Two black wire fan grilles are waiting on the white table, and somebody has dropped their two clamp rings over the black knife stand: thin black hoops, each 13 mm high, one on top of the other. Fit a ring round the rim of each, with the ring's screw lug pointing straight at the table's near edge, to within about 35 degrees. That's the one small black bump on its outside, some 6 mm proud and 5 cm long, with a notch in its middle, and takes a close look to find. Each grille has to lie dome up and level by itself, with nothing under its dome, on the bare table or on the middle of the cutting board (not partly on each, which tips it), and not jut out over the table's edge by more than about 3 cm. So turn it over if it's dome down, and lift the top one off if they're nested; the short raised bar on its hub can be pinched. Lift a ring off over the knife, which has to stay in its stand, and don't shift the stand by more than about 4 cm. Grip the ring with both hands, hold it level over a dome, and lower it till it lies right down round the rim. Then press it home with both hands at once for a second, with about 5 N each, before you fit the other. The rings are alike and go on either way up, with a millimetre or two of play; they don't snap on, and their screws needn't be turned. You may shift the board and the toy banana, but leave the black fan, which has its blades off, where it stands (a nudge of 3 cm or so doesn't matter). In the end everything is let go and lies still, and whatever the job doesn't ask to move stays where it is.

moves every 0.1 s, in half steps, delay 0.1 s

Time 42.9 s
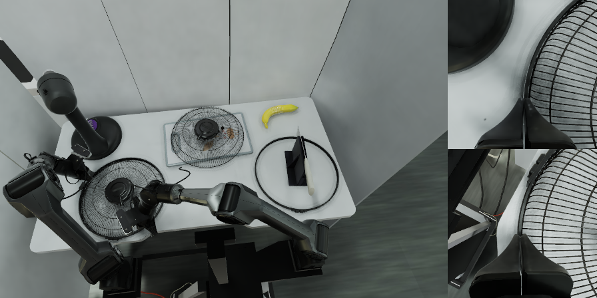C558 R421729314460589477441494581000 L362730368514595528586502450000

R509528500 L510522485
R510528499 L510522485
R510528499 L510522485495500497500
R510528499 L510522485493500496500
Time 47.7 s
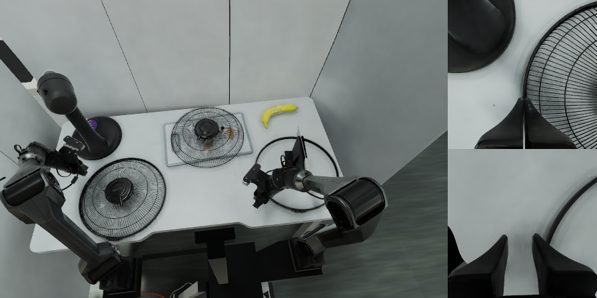C558 R531724341477596514562503578026 L362716367514595527587501450000

R542490523512526502500
R515486522512512504500
R499484518510504503500
R495484518508500502500
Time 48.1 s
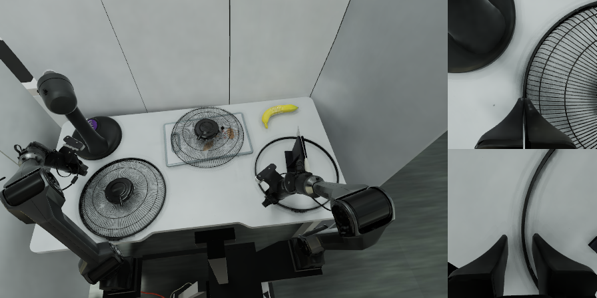C558 R539725342480596520574501568026 L362716367514595527587501450000

R493484517507502504500
R493484517507500504500
R494486515507500504500
R495488513
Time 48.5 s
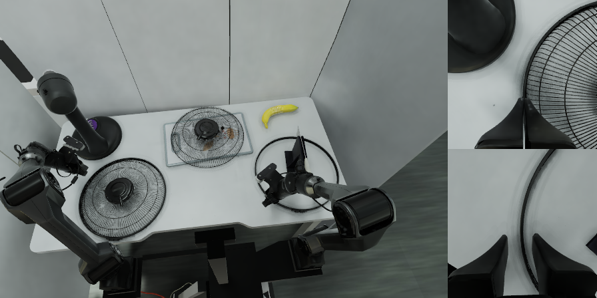C558 R539724343479595522574500568026 L362716367514595527587501450000

R494492511
R496494507
R498498504
hold
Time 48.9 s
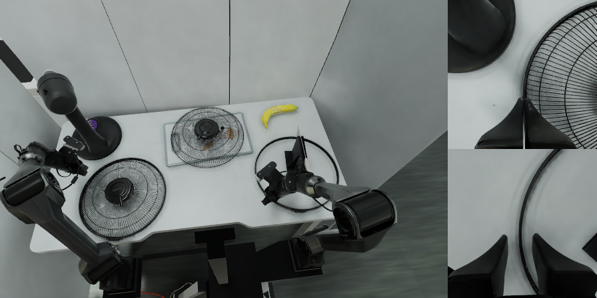C558 R538723344478595524574500568026 L362716367514595527587501450000

hold
hold
R501510498
R501518498
